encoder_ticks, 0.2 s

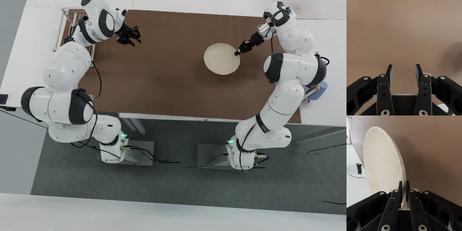R joints -8 26 -5 -100 40 88 -51, 540 -351 96, -34 70 -64, 28 -57 -77, 9. L joints -6 -18 -7 -130 -29 120 -9, 483 254 233, 11 -41 -91, 22 -88 42, 41. Camera -222 12 1168, 30 1 -95, 5 -100 0
1960,2339,1989,914,2500,3051,1470,9,1975,1842,1973,566,1715,3418,1943,41

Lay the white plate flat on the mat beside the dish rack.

1993,2269,2001,816,2539,3131,1520,0,1956,1799,1970,495,1650,3481,1946,42
